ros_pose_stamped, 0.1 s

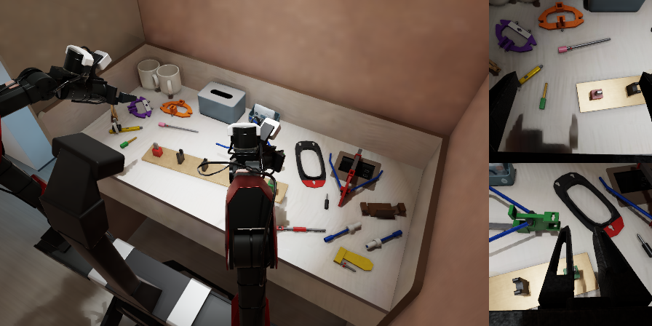R 407 -169 188, 89 -7 -45, -6 -100 3, 17. L 309 298 264, 81 4 -59, 5 -100 0, 101. Camera -192 -428 854, 57 35 -74, 52 -85 0
right_pose: {position: {x: 0.4071, y: -0.1689, z: 0.1876}, orientation: {x: 0.852, y: -0.020, z: 0.522, w: 0.027}}
right_gripper: {position: 0.0168}
left_pose: {position: {x: 0.3089, y: 0.2984, z: 0.2636}, orientation: {x: -0.891, y: -0.020, z: -0.453, w: 0.013}}
left_gripper: {position: 0.1010}

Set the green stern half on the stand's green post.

right_pose: {position: {x: 0.4249, y: -0.1391, z: 0.1637}, orientation: {x: 0.844, y: -0.025, z: 0.534, w: 0.037}}
right_gripper: {position: 0.0172}
left_pose: {position: {x: 0.3090, y: 0.2985, z: 0.2637}, orientation: {x: -0.891, y: -0.020, z: -0.453, w: 0.013}}
